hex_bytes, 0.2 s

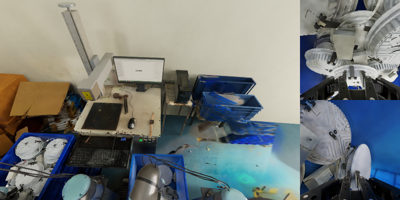R 94 1326 207, 52 62 59, 40 -78 47, 15. L -853 998 108, 4 65 76, -100 1 5, 36. Camera 952, 1 73 68, 100 -1 0

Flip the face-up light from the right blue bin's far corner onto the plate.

7F88C2751800800800FF26BD7EB70281D80380C966
